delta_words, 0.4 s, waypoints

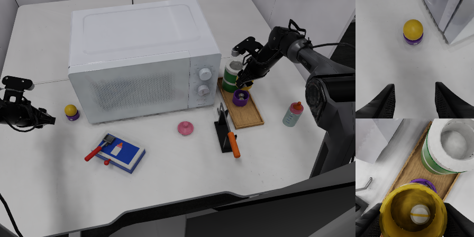R 227 658 646, -21 94 27, 75 -2 66, 56. L -401 647 481, 11 85 51, 98 0 -22, 39. Camera 796, 0 80 59, 100 0 0

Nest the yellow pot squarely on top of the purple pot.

R right 5 down 28 away 10 tipnear 1 close 5 L right 0 tipaway 0 open 1
